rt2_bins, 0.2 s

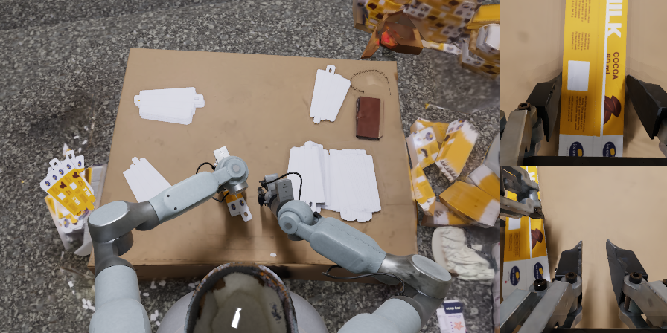R 491 -47 69, 54 29 -79, 31 -94 -14, 20. L 511 68 10, 17 6 -98, 42 -91 1, 54. Camera 70 0 1389, 35 0 -94, 3 -100 1

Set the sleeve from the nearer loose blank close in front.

0 128 128 128 128 128 128 200 128 128 129 128 128 129 121
